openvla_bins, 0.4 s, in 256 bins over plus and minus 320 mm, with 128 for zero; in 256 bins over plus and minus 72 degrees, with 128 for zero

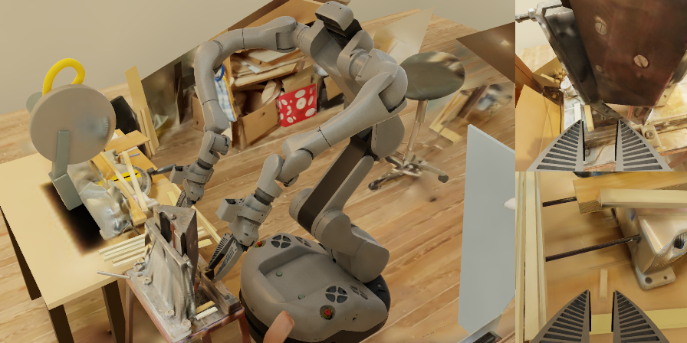R -297 170 2021, -45 81 38, -30 -54 79, 29. L -115 275 1531, -53 83 17, -40 -42 82, 43. Base. Camera 1320, 0 -83 -56

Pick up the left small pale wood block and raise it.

129 128 129 128 129 128 62 128 128 128 128 128 128 95 128 128 128
